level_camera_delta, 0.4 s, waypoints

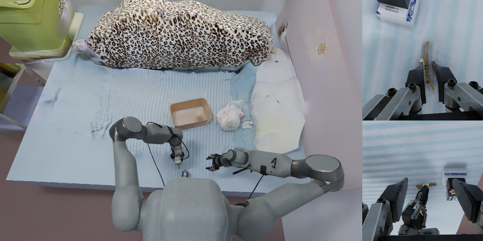R 174 1213 247, -46 89 6, -13 0 -99, 57. L -4 1339 273, 8 94 -33, -98 1 -20, 10. Camera 1354, 1 91 41, 100 -1 0

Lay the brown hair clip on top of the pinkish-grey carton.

R500500500500500500501 L509427494499507501490
